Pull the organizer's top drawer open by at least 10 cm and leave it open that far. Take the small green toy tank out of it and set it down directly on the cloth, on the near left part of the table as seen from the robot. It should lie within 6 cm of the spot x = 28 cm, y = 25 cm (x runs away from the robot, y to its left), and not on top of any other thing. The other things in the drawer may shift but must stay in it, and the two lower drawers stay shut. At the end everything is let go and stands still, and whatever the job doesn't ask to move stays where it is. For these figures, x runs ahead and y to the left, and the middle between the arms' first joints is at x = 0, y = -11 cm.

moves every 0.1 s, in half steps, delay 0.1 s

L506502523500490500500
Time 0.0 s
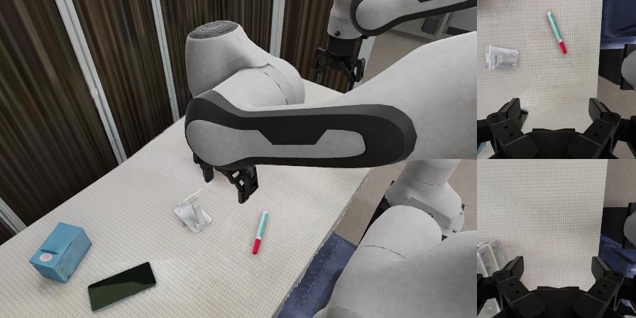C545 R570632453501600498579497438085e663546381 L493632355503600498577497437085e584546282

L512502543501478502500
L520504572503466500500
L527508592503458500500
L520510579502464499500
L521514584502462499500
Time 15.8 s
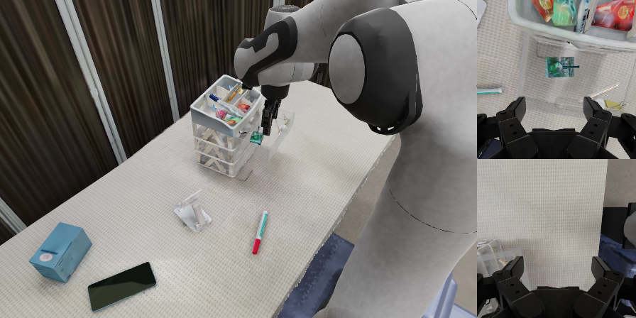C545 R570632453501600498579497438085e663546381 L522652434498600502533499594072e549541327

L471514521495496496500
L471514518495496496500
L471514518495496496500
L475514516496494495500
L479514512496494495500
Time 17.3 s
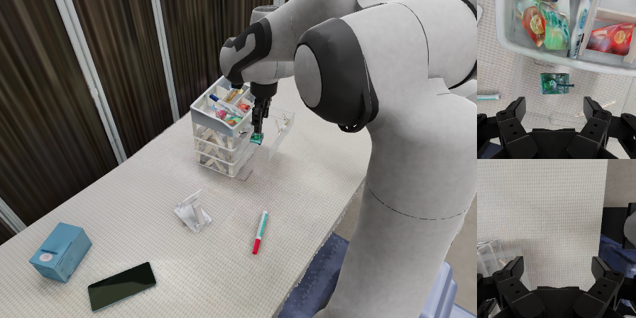C545 R570632453501600498579497438085e663546381 L517655438500600500531500595072e542544332

L503496498
L503498498
L503498498
L503498498
L503498498
L503498498
L502498496
L502498496
L499498496
L499498496
L500500497
L500502497
L502502496
L500502497
hold
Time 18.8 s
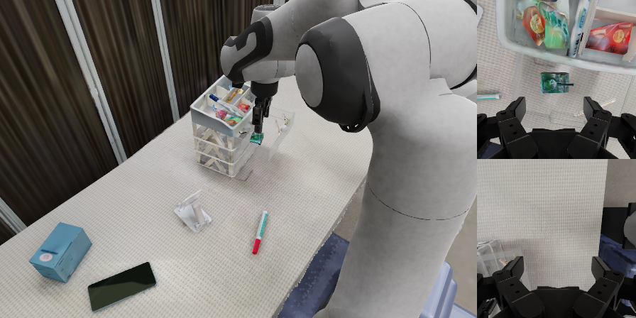C545 R570632453501600498579497438085e663546381 L517654438500600500531501595072e542544332

hold
hold
hold
L500512500502500499490
L500522500502500499490
L501540502502500499492
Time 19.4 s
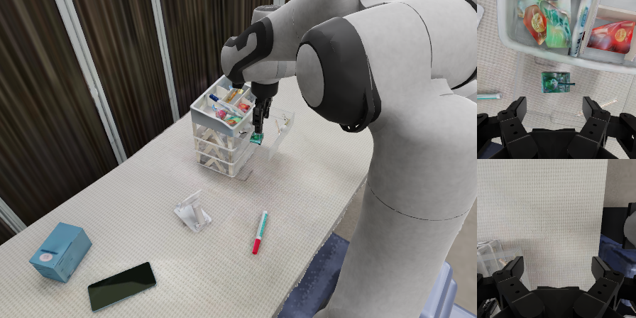C545 R570632453501600498579497438085e663546381 L518655437500600499531501595062e542544332

L499548506
L497554510
L495552514
L496546518
L496540518
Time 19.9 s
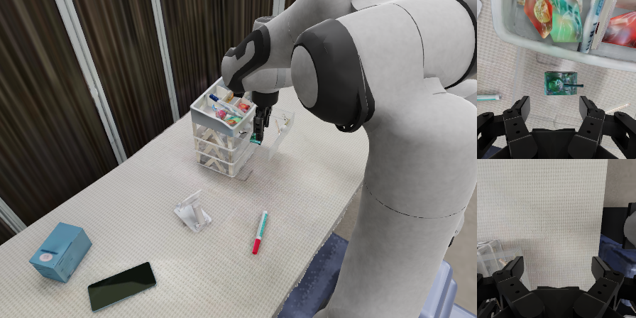C545 R570632453501600498579497438085e663546381 L518662436500600498531502595062e541545333

L497536520
L497534517
L497532517
L497532517
L497526517
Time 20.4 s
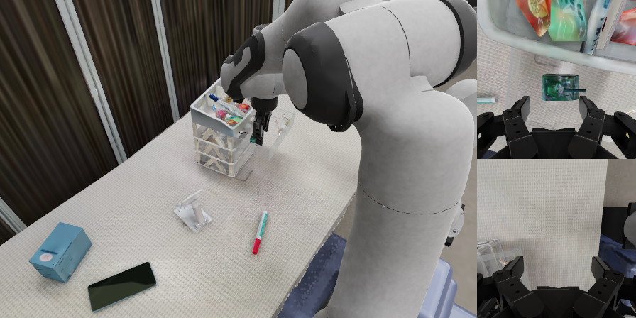C545 R570632453501600498579497438085e663546381 L518666436500600498531502595062e539546334

L497520517
L497516517
L495514516
L498512514
L498510511
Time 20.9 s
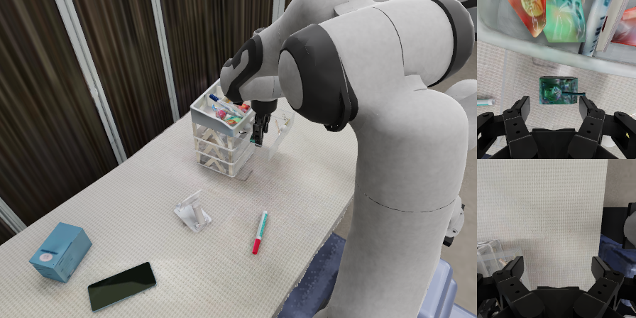C545 R570632453501600498579497438085e663546381 L518668437500600500531500595062e538546335

L499504508
L499500506
L498496504
L498496504
L498496501
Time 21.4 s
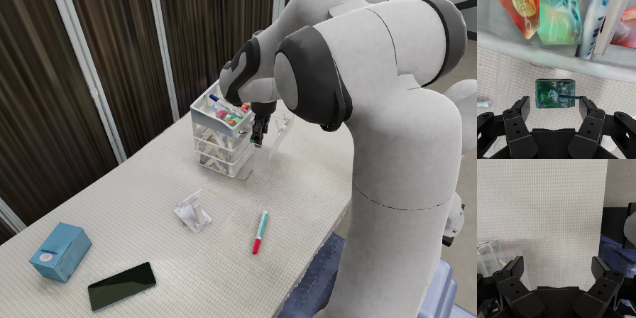C545 R570632453501600498579497438085e663546381 L517668438500600500531500595062e537547336

hold
hold
hold
hold
L500500497498500501471
L500500497498500501471
